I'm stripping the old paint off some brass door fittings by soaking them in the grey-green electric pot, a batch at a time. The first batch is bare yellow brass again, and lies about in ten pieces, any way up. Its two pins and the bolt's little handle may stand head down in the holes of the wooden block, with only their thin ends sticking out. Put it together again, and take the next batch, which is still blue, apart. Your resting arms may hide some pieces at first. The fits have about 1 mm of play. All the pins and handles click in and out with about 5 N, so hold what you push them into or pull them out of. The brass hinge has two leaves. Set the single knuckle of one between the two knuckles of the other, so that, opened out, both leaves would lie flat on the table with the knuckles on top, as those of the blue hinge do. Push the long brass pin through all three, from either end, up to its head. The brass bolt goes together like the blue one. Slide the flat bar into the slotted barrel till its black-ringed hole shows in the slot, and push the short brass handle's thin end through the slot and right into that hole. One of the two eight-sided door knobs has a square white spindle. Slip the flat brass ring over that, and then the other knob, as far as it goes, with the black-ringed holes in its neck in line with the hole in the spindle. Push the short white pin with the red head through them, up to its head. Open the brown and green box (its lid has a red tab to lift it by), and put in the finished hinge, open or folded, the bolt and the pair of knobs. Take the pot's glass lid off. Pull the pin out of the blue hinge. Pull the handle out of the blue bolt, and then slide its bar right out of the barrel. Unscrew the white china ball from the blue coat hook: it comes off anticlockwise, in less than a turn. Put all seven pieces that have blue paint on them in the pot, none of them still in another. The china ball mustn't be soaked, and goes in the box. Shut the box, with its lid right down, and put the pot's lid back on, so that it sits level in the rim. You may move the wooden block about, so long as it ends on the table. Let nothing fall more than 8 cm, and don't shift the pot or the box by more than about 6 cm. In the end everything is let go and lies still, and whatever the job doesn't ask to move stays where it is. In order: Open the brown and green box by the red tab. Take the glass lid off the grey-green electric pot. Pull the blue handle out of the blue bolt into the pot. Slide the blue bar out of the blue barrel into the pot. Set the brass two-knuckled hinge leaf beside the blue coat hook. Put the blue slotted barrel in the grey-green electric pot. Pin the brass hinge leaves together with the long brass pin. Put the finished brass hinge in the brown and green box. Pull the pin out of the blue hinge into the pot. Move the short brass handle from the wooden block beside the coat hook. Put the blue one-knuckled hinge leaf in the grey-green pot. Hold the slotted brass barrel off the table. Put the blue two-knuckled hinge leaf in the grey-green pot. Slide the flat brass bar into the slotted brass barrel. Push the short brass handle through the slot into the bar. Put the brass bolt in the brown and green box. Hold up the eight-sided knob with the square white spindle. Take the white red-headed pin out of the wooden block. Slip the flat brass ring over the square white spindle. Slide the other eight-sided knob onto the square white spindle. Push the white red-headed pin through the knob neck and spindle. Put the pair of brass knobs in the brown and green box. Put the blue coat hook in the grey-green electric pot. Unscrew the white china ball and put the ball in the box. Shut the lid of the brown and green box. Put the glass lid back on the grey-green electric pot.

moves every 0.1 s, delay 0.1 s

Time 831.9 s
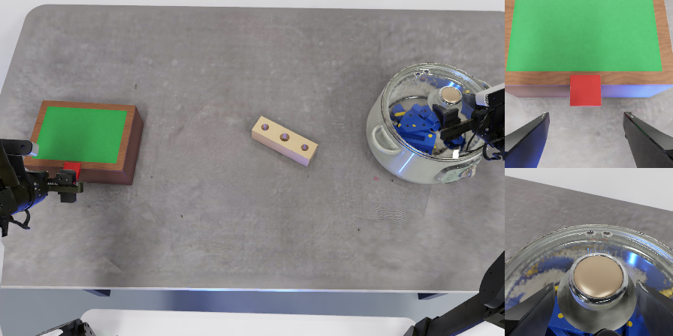C566 R600675366468550581593500537065 L406690329503582557600500494060

R511463469
R505476481
R500489492
R498497499
